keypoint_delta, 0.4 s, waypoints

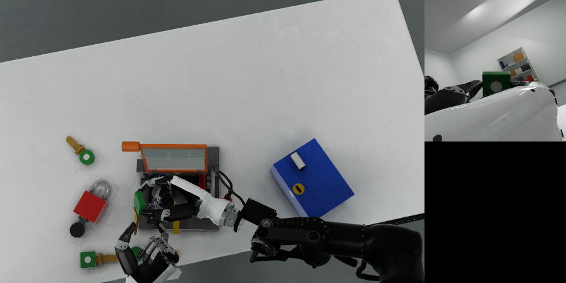R -141 1047 147, -90 -40 -19, -36 42 83, 35, tips -18 113 202, -19 173 220, -32 110 174, -53 115 167, -72 125 156. L -136 1051 107, -19 -12 97, 91 36 22, 33, tips 30 111 190, 33 180 200, 39 126 148, 60 131 142, 81 134 135. Camera 1276, 0 97 25, 100 0 0

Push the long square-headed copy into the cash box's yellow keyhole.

R499498500489515529514486471t500500500 L491499527502497499510500503t500501500i500501500
